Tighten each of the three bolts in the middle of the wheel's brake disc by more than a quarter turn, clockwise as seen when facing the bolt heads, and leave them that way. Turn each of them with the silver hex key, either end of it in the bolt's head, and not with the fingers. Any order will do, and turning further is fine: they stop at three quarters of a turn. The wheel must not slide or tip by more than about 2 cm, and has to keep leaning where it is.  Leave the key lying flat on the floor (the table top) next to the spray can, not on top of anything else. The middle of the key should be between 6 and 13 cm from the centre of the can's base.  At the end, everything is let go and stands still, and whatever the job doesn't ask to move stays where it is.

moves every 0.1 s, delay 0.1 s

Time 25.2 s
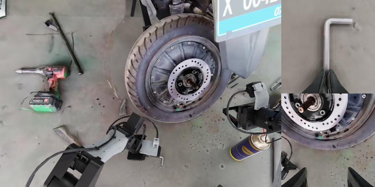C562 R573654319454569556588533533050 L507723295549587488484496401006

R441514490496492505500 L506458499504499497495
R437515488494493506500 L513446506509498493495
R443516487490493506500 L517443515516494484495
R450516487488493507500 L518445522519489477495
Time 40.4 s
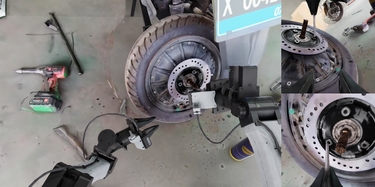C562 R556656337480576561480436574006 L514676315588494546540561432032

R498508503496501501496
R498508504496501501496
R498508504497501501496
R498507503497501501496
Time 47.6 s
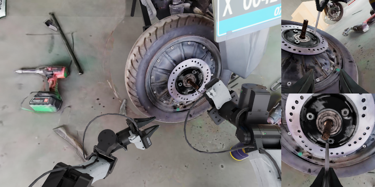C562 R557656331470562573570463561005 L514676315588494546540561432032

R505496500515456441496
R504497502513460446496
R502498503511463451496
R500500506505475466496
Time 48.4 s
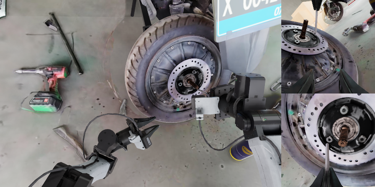C562 R557655334478572566484430570005 L514676315588494546540561432032

R498501503498499498496
hold
hold
hold
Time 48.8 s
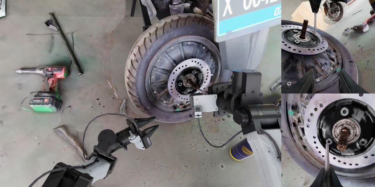C562 R557655335478573565482432571005 L514676315588494546540561432032

R499500502498500499496
R499501503
R498502505497500499496
R498503504497500499496
R498502505497500500496
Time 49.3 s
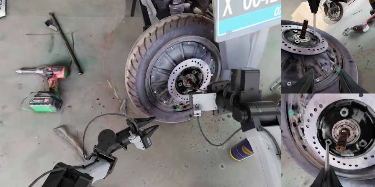C562 R556655336479575563481434572005 L514676315588494546540561432032

R499502504
R499502503
R499502501
hold
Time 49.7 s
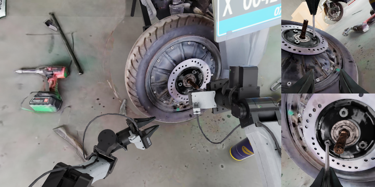C562 R556656337479576562481435573005 L514676315588494546540561432032

hold
R499502501498500500496
R500504502
R500505502498501500496
R500505502
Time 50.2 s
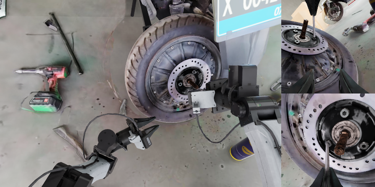C562 R556656337479576561481436574005 L514676315588494546540561432032

R500505502498501500496
R500506502
R500506502498501500496
R500506502
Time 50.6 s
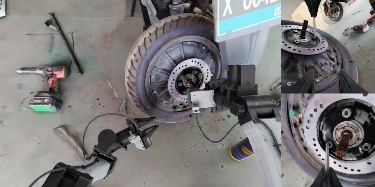C562 R556657338479577560481437575005 L514676315588494546540561432032

R500507503497501500496
R500509503497501500496
R500500500500500500496
hold
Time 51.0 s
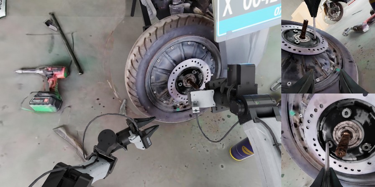C562 R556657338479577560481437575005 L514676315588494546540561432032

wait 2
R500500501
R500499502
R499498505
R499496508
R498495510
R498495511
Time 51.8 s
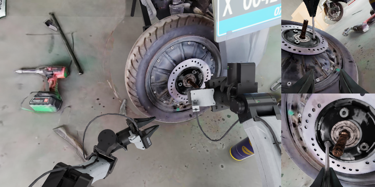C562 R556656339479578559481437575005 L514676315588494546540561432032

R498494511
R498492511
R498491512
R499489512503500501496
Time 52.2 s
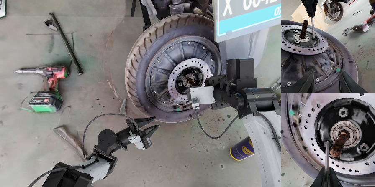C562 R556656339480580557480440577005 L514676315588494546540561432032

R499489512504500501496
R499489512505500501496
R499495508510500502496
R500500503514501504496
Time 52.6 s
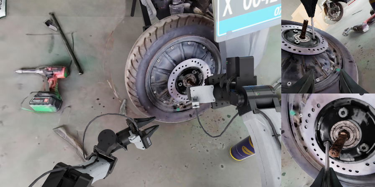C562 R555656339480580556480441578005 L514676315588494546540561432032

R500505499518501505496
R500507498517501505496
R500505499511501505496
R500505500509501506496
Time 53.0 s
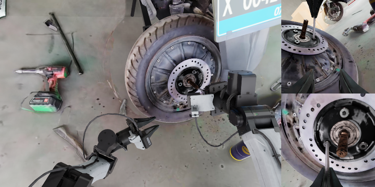C562 R556658337479570568481428567005 L514676315588494546540561432032

R499506500509500506496
R499507499509500506496
R499506499507500506496
R499506499507500506496
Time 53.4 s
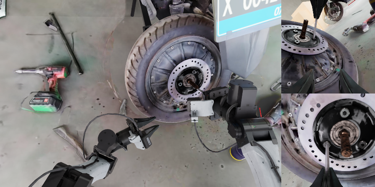C562 R556659336477562575483422560005 L514676315588494546540561432032

R500507497508500506496
R500507496509500507496
R500505496501512523496
R500503496492523541496
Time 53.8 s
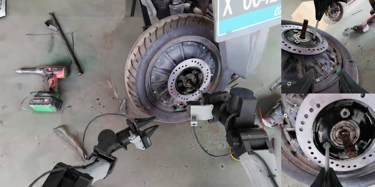C562 R556661336476555580487416553005 L514676315588494546540561432032

R499502499486532555496
R499503500483537562496
R499503501482539565496
R499503501482540567496
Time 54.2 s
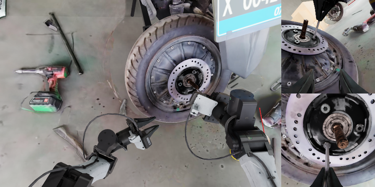C562 R556661336476553581540430558005 L514676315588494546540561432032

R498503501481540568496
R499503501481541568496
R499503501481541568496
R499503501481541568496
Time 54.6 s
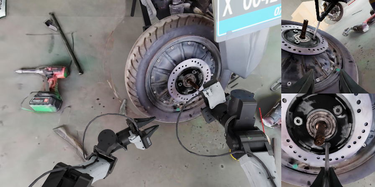C562 R556661336476553581590481539005 L514676315588494546540561432032

R498503502481541568496
R498504502481541568496
R498504502486530550496
R499504502492518532496
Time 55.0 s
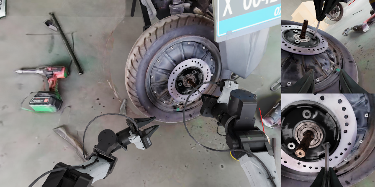C562 R556661336476554581591542499006 L514676315588494546540561432032

R500504503496509518496
R500504502498504510496
R500500500500500500496
R500500500500500500496
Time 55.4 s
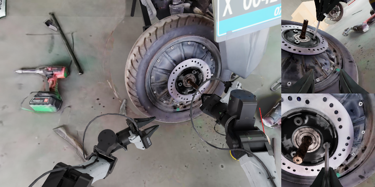C562 R556661336476554581581557487006 L514676315588494546540561432032

hold
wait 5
R504497497502497497496
R508495493503495494496
R511490487504493493496
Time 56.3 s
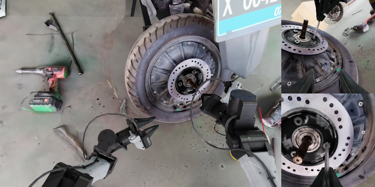C562 R556661336476553581582556488006 L514676315588494546540561432032

R513486481504493492496
R517479483507484480496
R521477490511477468496
R515474507515463455496
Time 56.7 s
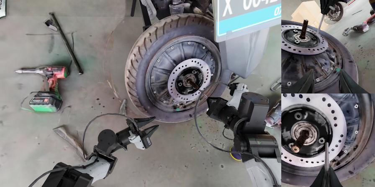C562 R561658332474555580588547496005 L514676315588494546540561432032

R511478512515455446496
R504475516516449441496
R500472516518447438496
R492469515519446437496
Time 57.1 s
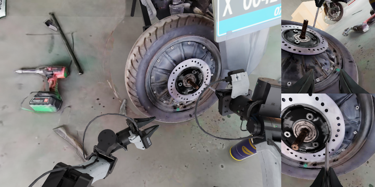C562 R565651336471561574593499537005 L514676315588494546540561432032

R487471512519446437496
R479477508519447436496
R475484505518448436496
R478492503514456443496
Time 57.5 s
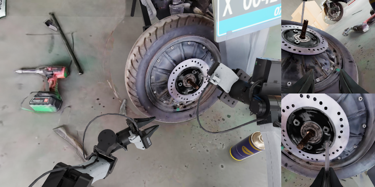C562 R559642340470566569544445571006 L514676315588494546540561432032

R484496505511464451496
R494502509504478467496
R499504512499488480496
R502504510498495489496
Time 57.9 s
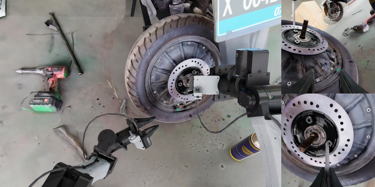C562 R553640341475571566490431571006 L514676315588494546540561432032

R501503505499498494496
R500501499499498497496
R500500498
hold
